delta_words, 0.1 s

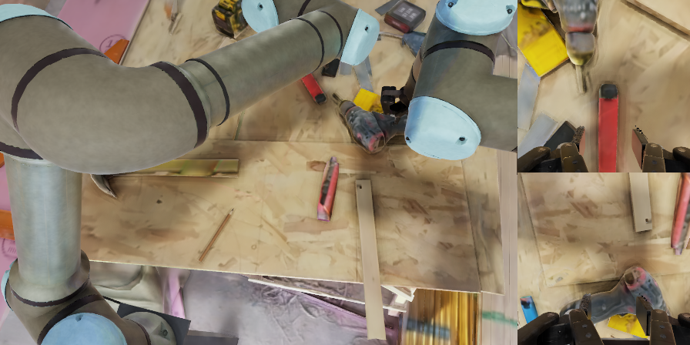R 210 610 380, 3 99 16, -98 0 22, 50. L 41 698 601, 0 100 0, -92 0 -39, 52. Camera 781, -12 90 42, 99 13 0

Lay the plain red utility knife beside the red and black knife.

R right 52 down 20 away 29 tipnear 3 ccw 3 close 1 L right 2 down 43 near 9 tipaway 0 close 1
